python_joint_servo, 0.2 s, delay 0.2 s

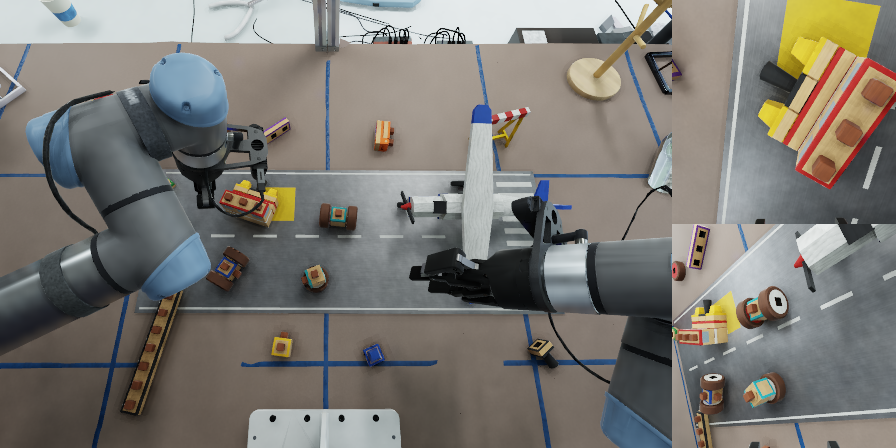R joints 27 -86 115 -35 107 104, 324 -161 174, 14 64 -76, -29 -70 -65, 48. L joints -38 -130 -93 -74 -102 23, 522 224 105, 10 29 -95, -98 -14 -14, 49. Camera 226 -18 691, 35 -1 -94, -1 -100 1
right.servo_j([0.467, -1.501, 2.010, -0.613, 1.862, 1.814])
right.gripper.move(0.048)
left.servo_j([-0.664, -2.277, -1.628, -1.286, -1.786, 0.395])
left.gripper.move(0.049)

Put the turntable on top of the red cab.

left.servo_j([-0.878, -2.016, -1.541, -1.745, -2.136, -0.207])
